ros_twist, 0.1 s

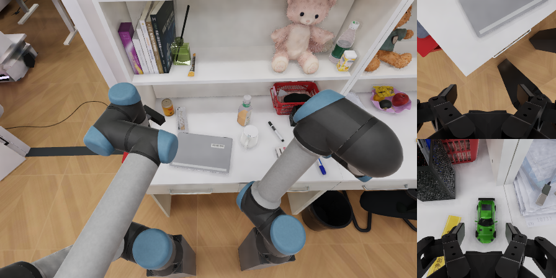R 483 -593 66, 48 -12 -87, -24 -97 0, 60. L 321 237 300, -3 3 -100, -66 -75 0, 85. Camera -105 31 993, 55 -3 -84, -9 -100 -2

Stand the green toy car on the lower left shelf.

right_twist: {linear: {x: 0.004, y: -0.004, z: -0.035}, angular: {x: 0.00, y: 0.00, z: 0.00}}
right_gripper: {position: 0.060}
left_twist: {linear: {x: 0.000, y: 0.000, z: 0.000}, angular: {x: 0.00, y: 0.00, z: 0.00}}
left_gripper: {position: 0.085}
